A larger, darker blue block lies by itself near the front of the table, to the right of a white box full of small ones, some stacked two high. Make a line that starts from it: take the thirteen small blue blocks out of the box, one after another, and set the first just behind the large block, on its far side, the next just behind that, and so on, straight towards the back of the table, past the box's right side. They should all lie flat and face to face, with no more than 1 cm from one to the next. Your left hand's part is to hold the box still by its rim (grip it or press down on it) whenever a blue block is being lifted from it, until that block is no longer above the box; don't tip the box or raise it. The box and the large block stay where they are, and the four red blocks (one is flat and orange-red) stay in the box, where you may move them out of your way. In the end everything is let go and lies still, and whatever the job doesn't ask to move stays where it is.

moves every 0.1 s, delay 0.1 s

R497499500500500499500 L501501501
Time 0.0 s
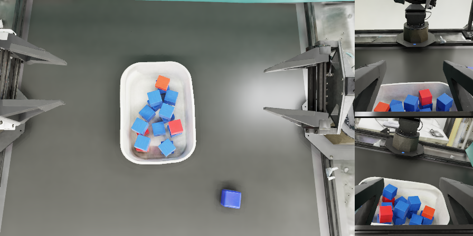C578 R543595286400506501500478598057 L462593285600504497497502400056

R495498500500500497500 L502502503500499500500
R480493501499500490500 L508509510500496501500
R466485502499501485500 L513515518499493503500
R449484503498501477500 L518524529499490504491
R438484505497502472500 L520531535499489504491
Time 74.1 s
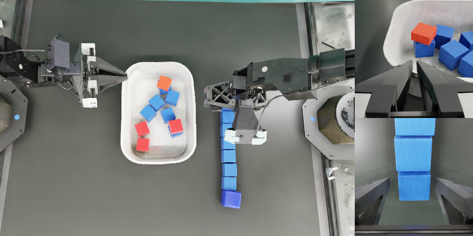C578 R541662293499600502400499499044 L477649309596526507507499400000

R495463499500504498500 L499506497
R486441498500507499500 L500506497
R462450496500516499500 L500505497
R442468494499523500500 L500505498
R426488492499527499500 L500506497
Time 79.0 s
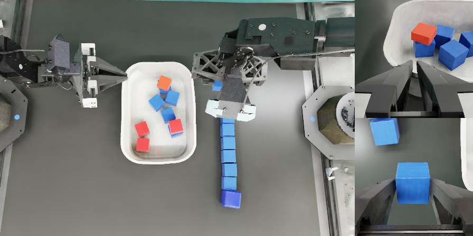C578 R537645304500600502400500505029 L477649309596526507507499400000

R520544503499494499490 L500505497
R510533499 L500506497
R506520499 L499506498
R505513500499500497490 L499505498
R505508500499500497490 L500506497
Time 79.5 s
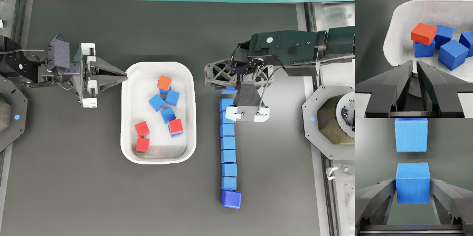C578 R541656304498600503400498498029 L477649309596526507507499400000

R504507500499500497490 L500506497
R504507500 L500505498
R504507501 L500506497
R505507500 L500506497
R505507500 L500506497
R504506501 L500505497
R504506501 L499506498
R505507500 L499505498
R504506500 L500505498
R504506501 L500505498
R505507501499501497490 L500506497
R505507500499501497490 L500506497
R504506500 L500505497
R505512499 L500506497
R507519497 L500506497
R506524495 L500505498
R506527494 L499506497
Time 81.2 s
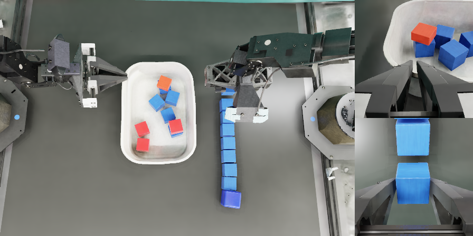C578 R541659304499600503400499499029 L477649309596526507507499400000

R504523495 L500506497
R505519496 L500506497
R505514497499501498518 L500506497
R505510498499501498518 L500505497
R505508498499501497512 L500506497
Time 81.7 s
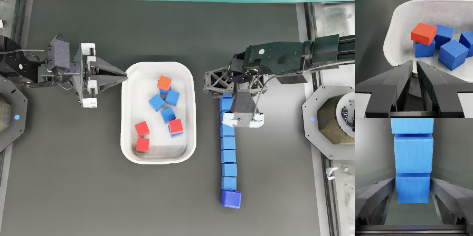C578 R541664303498600503400498499045 L477649309596526507507499400000

R506508498499500497500 L500506497
R504499498 L500505498
R503490499 L499505498
R498464497499498498500 L500505498
R492442497500497499500 L500506497
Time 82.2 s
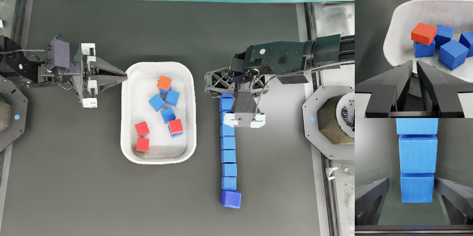C578 R542660302500600502400500499045 L477649309596526507507499400000

R472446489500491500500 L500506497
R456461483500487499500 L500505497
R438482475499483499500 L499506498
R427495472499482498500 L500506497
R426502472499482498500 L499506497
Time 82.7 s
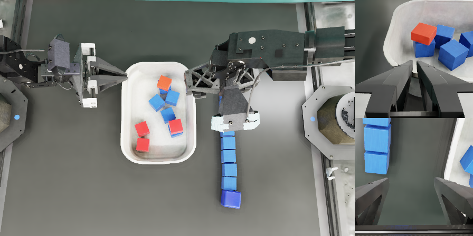C578 R522643295499600503402499480045 L477649309596526507507499400000

R430503473499483499500 L499505498
R450509480500487499500 L500505497
R467516487500490499500 L500506497
R484521494499494499500 L500506497
R493522499 L500505497
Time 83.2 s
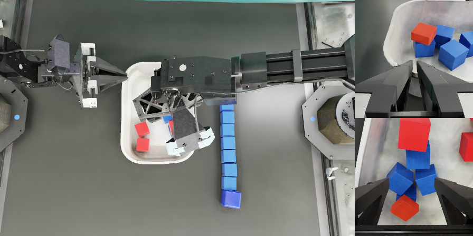C578 R502648286500600502408501462045 L477649309596526507507499400000

R497515500 L500505498
R499509500 L500505497
R502506501 L499506497
R502506501 L500505498
R502506501 L499506498
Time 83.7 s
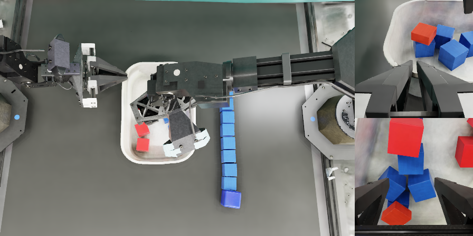C578 R501650286499600502408500461045 L477649309596526507507499400000

R502504500 L500506497
R502505500 L500505497
R502504501 L500505497
R502505501 L500505498
R502504500 L499506498
R502504501 L499505497
R502504500 L500505497
R502504501 L500505497
R502504501 L500506497
R502504501 L500505498
R501504501 L500505498
R502503501 L499506498
R501502500 L500505497
L500505498
L500506497
L500506497
R503511501 L500505497
R505521501 L499506497
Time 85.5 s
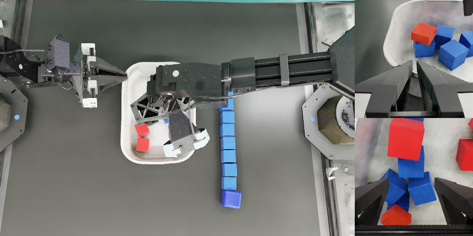C578 R502652286500600502408501461045 L477649309596526507507499400000

R504528502 L500506497
R502529501 L500505497
R501523501 L499505498
R501518501 L500505497
R500510501501500500472 L499506498
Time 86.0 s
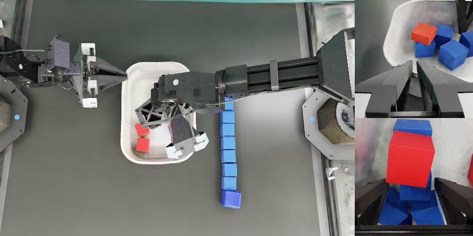C578 R503663286500600501408501461045 L477649309596526507507499400000

R500504501501500500472 L499506497
R500502501501500500484 L499506497
R501502501500500500489 L500505497
R500493501500500500489 L500505497
R499484501500500500489 L500505498
R498457500 L499506498
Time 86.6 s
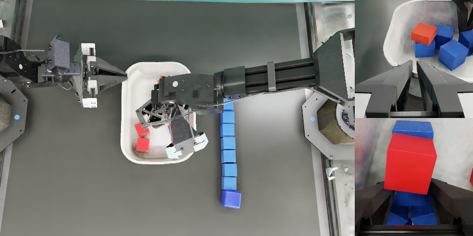C578 R503663286502600502408502461029 L477649309596526507507499400000

R495431501 L499506497
R499432505501502503490 L500505497
R506447508501504503490 L500505497
R525468521501510503490 L500506497
R541481533500514503490 L499506497
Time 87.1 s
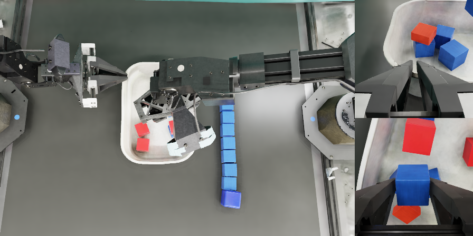C578 R507644287502600502407503464029 L477649309596526507507499400000

R558490545500517502490 L500505498
R566494550500518502490 L500506498
R568500548501518502490 L500505498
R566506545501517501490 L500506497
R549526532501514501490 L499506497
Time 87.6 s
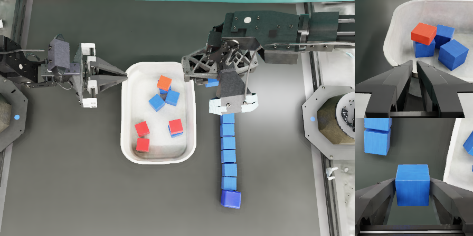C578 R533643308501600502401501489029 L477649309596526507507499400000

R535543522500511500490 L500505497
R517541508500506500490 L499506498
R508532500 L500505498
R503518499 L500506497
R502509499 L500505497
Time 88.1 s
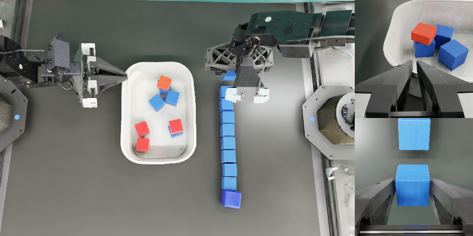C578 R541656313500600502400500498029 L477649309596526507507499400000

R501504500 L500505497
R502505500 L500505497
R502504500 L499506497
R502504500 L500505497
R501503499 L500505498
R502504499 L499506497
R501503499 L500505498
R502504500 L499506497
R502503500 L499506498
R502503500 L499506497
R501503499 L500505498
R502503500 L500506497
R501509496 L500506497
R501515494 L500505497
R501521493 L499506497
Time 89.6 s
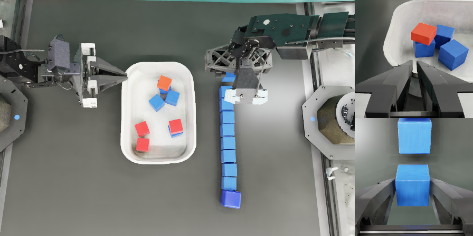C578 R541658313500600502400500499029 L477649309596526507507499400000

R501523492 L500506497
R501520494 L500505497
R501515495 L500505498
R501510496500501499518 L499506498
R501507497500501499518 L499506498
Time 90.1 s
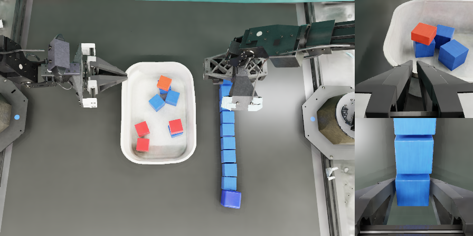C578 R541664311500600502400500499033 L477649309596526507507499400000

R501505497500500499512 L500506497
R502505497 L500505497
R501495498 L500505497
R500486498 L499506498
R495460497499503500500 L500506497
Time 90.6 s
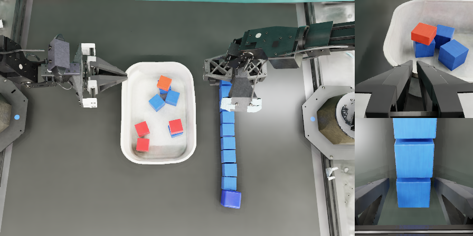C578 R542664310502600501400502500045 L477649309596526507507499400000

R488437497499506501500 L499506497
R467442490497516502500 L500505497
R449459483494524502500 L499506498
R430480476493529503500 L500505497
R420492473492531503500 L500505498
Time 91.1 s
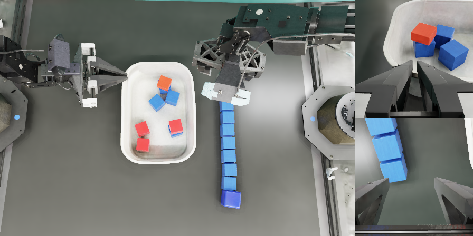C578 R527644306499600495404501529045 L477649309596526507507499400000

R416497472492532504500 L499506497
R417499472492532505500 L500506497
R433504477494527506500 L500506497
R448509482495523506500 L500505497
R468514490497513505500 L500505497
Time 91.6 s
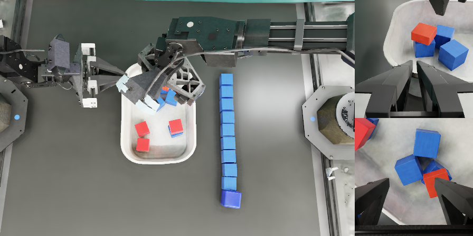C578 R496647297490599488428502569045 L477649309596526507507499400000

R482517495499506503500 L500505497
R491509498500502502500 L499506498
R493501497 L499506498
R495498497 L500505498
R495497497 L500506497
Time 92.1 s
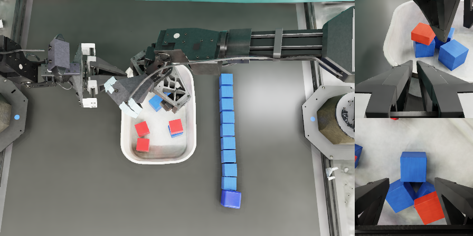C578 R493652297489599487431502572045 L477649309596526507507499400000

R495496498 L500506497
R495496497 L500505497
R495496497 L500506497
R496496498 L500506497
R496496498 L499505498
R495495497 L500505498
R495496497 L500506497
R496497497 L500506497
R496496498 L499505498
R495504497500502503500 L500505497
R494512496500503504500 L500506497
R496522495500502503500 L500505497
R497527495 L499506497
R499522496 L500505497
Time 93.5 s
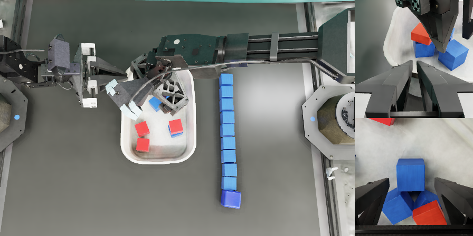C578 R491658296486598488433500574045 L477649309596526507507499400000

R499516497 L499505498
R498508497500500501472 L499506497
R498504497500500501472 L500505498
R499502497500500500484 L500506497
R499501497500499500489 L500506497
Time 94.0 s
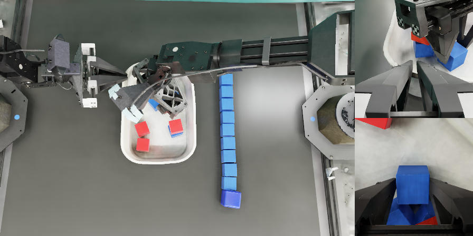C578 R491662296485598488433499575029 L477649309596526507507499400000

R498493497500499500489 L500506497
R497484497500499500489 L500506497
R499459499500498501490 L500505497
R499435501500497502490 L500505498
R513433510501488504490 L500505498
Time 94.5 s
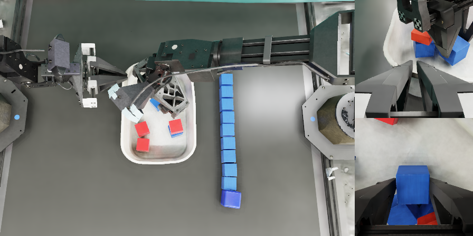C578 R493655295490598486432503573029 L477649309596526507507499400000

R528445521501481504490 L500505498
R549467534500476503490 L500505498
R564483541500474501490 L500506497
R571491543500473501490 L500505497
R572493542500472501490 L500505497
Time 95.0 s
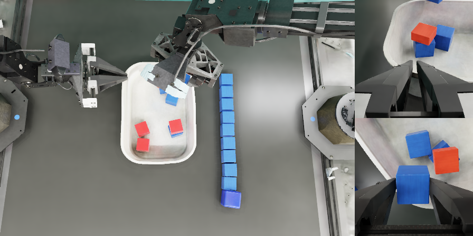C578 R514642308493598483408501539029 L477649309596526507507499400000

R569500539500472501490 L500506497
R566507537500473500490 L500506497
R549526526500479499490 L500505498
R534542516500486499490 L499505498
R517540505500493500490 L500505498
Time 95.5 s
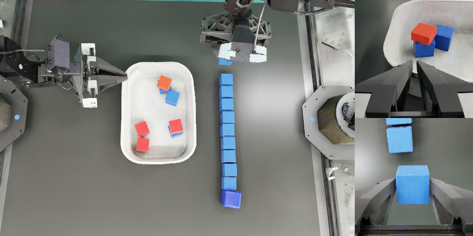C578 R540649321500598481400500501029 L477649309596526507507499400000

R508531499 L500506497
R503517498 L500506497
R502509499 L499506498
R502505499 L500506497
R502503499 L500505497
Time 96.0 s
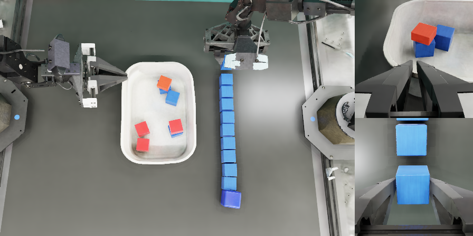C578 R541656321500598481400499499029 L477649309596526507507499400000

R502503499 L500505497
R502502500 L500505498
R502502499 L500506497
R501502499 L499506498
R501502500 L500505498
L499506497
R502502499 L500506497
L500506497
L500505498
R500507497 L499506498
R500513494 L500505498
R500517494 L500506497
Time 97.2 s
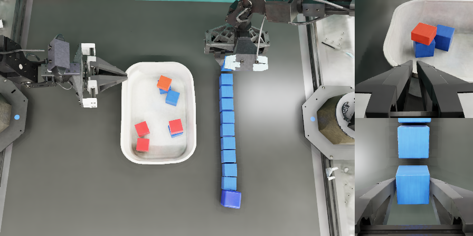C578 R542658321500598481400500499029 L477649309596526507507499400000

R500517494 L500506497
R499513494 L500505498
R500511495 L500505497
R499506496500499499516 L499506497
R500504497500499499516 L499505497
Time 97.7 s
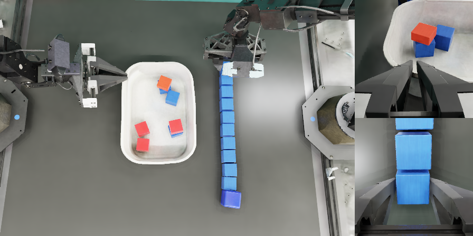C578 R541663320500598481400500500032 L477649309596526507507499400000

R500503498500499499512 L500506497
R500502498 L500506497
R499494498 L500506497
R498486499 L499506497
R494462497502500500500 L500505497
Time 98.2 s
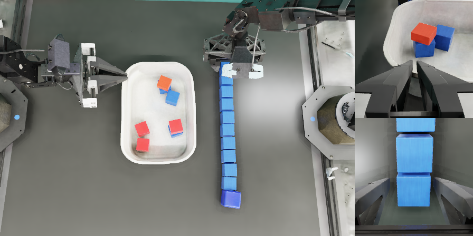C578 R542663319502598480400502499044 L477649309596526507507499400000

R488439497505502502500 L499506497
R471443487510505502500 L500505497
R458456478514508501500 L500506497
R441475467517508500500 L499505498
R433486460518508499500 L499505498
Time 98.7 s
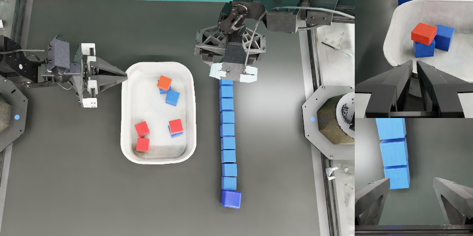C578 R530645313501600494401502512044 L477649309596526507507499400000

R431495459518508498500 L500506497
R432496461518508498500 L500506497
R447504471516507498500 L499506497
R461511479514506499500 L500505498
R477514490508504500500 L500505498
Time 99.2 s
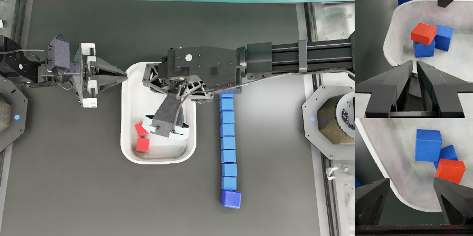C578 R506648297508598518403503525044 L477649309596526507507499400000

R486514497504502501500 L500506497
R492506500 L500506497
R493499501501500503500 L500506497
R494495501501500503500 L500505498
R495495501 L500505497
